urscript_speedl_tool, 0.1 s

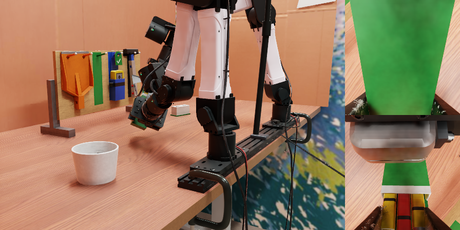R -65 130 1125, -43 90 -9, -88 -44 -17, 39. L -99 220 1061, -38 46 80, 89 43 18, 48. Camera 277, 0 19 98, 100 0 0

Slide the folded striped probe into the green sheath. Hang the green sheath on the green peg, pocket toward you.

speedl(in_tool([0.000, 0.000, 0.000, 0.00, 0.00, 0.00]), a=5) # right
rq_move(176) # right
speedl(in_tool([-0.004, -0.003, 0.000, 0.00, 0.00, 0.00]), a=5) # left
rq_move(162) # left
